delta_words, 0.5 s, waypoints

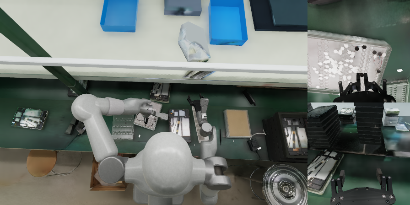R 277 1084 388, -11 29 95, 99 -1 12, 71. L -57 1201 261, 0 100 0, -13 0 -99, 8. Camera 1282, -1 95 30, 100 1 0

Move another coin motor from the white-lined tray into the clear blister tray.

L left 123 down 18 away 7 cw 10 close 7
